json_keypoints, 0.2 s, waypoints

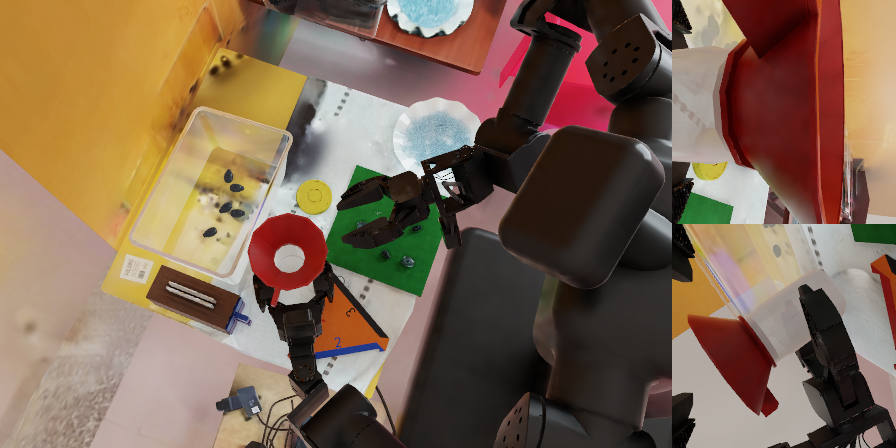R 369 -41 191, 79 56 -25, -35 74 57, 82. L 443 8 77, 45 -87 -21, -89 -46 -1, 71. Camera 252 300 1317, 10 -29 -95, -95 -32 0
{"right": {"points": [275.2, -108.8, 221.5, 387.2, -79.0, 162.0, 351.5, -3.1, 220.0]}, "left": {"points": [388.0, 112.0, 102.6, 402.3, -12.9, 77.0, 482.8, 29.3, 77.5]}}

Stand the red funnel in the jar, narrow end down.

{"right": {"points": [281.1, -117.1, 235.2, 384.0, -82.0, 163.2, 357.0, -11.1, 232.0]}, "left": {"points": [387.5, 110.8, 83.4, 419.7, -4.6, 57.9, 463.4, 18.1, 58.1]}}
